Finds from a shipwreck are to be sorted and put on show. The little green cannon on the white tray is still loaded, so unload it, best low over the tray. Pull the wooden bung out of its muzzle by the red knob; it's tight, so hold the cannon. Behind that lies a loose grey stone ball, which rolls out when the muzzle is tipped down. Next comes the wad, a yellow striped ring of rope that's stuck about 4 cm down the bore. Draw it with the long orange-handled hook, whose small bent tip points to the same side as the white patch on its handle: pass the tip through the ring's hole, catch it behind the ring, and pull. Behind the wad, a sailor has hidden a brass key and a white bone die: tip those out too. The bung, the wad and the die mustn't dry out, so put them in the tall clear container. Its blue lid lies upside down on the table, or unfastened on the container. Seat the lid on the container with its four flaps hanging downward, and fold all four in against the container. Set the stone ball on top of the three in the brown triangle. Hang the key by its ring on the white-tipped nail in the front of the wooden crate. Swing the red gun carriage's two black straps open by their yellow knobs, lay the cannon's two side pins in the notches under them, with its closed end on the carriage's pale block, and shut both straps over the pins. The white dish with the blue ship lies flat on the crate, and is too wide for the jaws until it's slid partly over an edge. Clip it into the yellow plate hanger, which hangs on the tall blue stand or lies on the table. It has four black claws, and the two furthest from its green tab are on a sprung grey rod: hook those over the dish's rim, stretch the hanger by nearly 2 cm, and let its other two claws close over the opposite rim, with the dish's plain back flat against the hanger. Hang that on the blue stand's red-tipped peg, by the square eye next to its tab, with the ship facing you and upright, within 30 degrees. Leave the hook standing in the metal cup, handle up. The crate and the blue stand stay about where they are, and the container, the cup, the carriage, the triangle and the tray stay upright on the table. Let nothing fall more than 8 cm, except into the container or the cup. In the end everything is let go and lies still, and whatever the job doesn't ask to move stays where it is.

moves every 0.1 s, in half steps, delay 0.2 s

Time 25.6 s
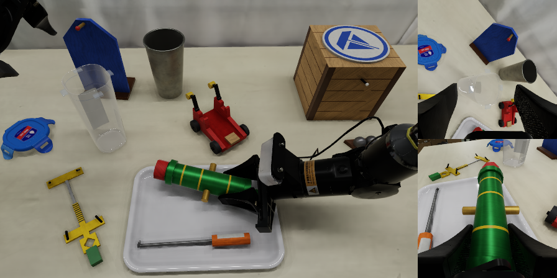C551 R512616317413548515520506598042 L441558337503578563567452556069

R487468491504496514490 L606588441440462469493
R490474494504496511490 L599610443433464482500
R494482495502498507490 L587618445434464494500
R497488500 L580620447436464503500
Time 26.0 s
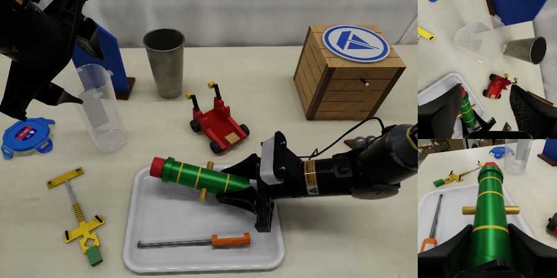C551 R510613316411543514518506598042 L463568326513592538538460583057

R500494500 L559598456449472507500
R500498500 L544576464462478507500
L522542477478488504500
L510520485489494504500
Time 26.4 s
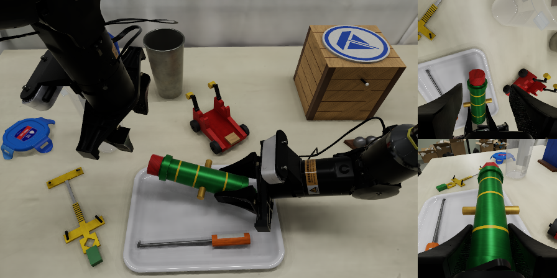C551 R510612316410541514517506598042 L475584320508599512523487596057

L502510489492498503500
L501508493495498503500
L501508493
L499508492
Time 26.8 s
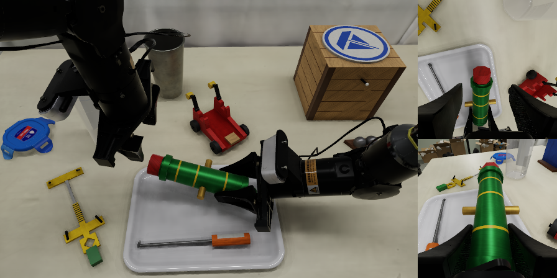C551 R510612316410541514517506598042 L477585319507599509521490597057

L498508493
L498504496
L500504497
hold
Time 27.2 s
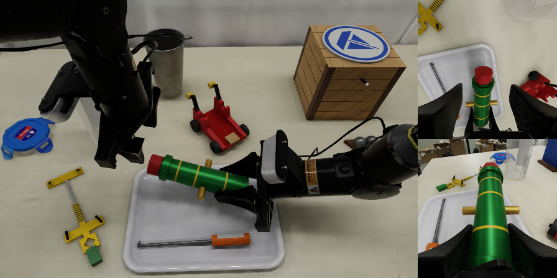C551 R510612316410541514517506598042 L477586318506600507521492597057

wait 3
L500512500
L502526501
L503552503499502502500
L506574505
